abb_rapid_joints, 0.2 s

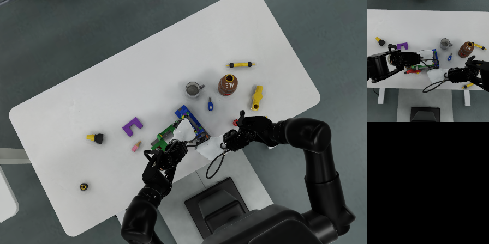R joints 107 -14 -49 89 -121 -24 11, 333 -72 81, -13 -24 -96, -21 95 -21, 20, tips -67 136 178, -68 172 195, -65 125 143, -84 131 131, -103 137 120. L joints -102 8 37 -71 97 -1 -13, 419 27 88, -5 24 -97, 19 -95 -25, 15, tips 39 117 194, 42 167 209, 45 124 155, 66 127 146, 87 134 139. Camera 343 54 1395, 9 -5 -99, -48 -88 0
T_ROB_R: MoveAbsJ [107.4,-14.2,-48.5,89.1,-121.2,-24.5,11.1], vmax, fine, tool0;
T_ROB_R: g_MoveTo 20.1;
T_ROB_R: Set_thumb [-66.5,135.6,177.9];
T_ROB_R: Set_index [-67.5,171.6,194.9];
T_ROB_R: Set_middle [-65.3,125.0,142.6];
T_ROB_R: Set_ring [-83.9,131.1,130.7];
T_ROB_R: Set_little [-102.6,137.3,119.6];
T_ROB_L: MoveAbsJ [-102.3,7.8,37.2,-71.0,97.3,-1.1,-13.2], vmax, fine, tool0;
T_ROB_L: g_MoveTo 15.5;
T_ROB_L: Set_thumb [38.7,117.3,194.4];
T_ROB_L: Set_index [41.8,167.5,208.9];
T_ROB_L: Set_middle [45.5,124.2,154.5];
T_ROB_L: Set_ring [66.3,127.2,145.6];
T_ROB_L: Set_little [86.8,133.9,139.3];

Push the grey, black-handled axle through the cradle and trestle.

T_ROB_R: MoveAbsJ [106.0,-15.2,-46.5,88.7,-122.3,-23.3,12.3], vmax, fine, tool0;
T_ROB_R: g_MoveTo 0.0;
T_ROB_R: Set_thumb [-66.6,135.4,178.0];
T_ROB_R: Set_index [-67.5,171.5,194.9];
T_ROB_L: MoveAbsJ [-102.3,7.9,37.2,-71.1,97.3,-1.2,-13.2], vmax, fine, tool0;
T_ROB_L: g_MoveTo 0.0;
T_ROB_L: Set_index [41.8,167.2,208.8];
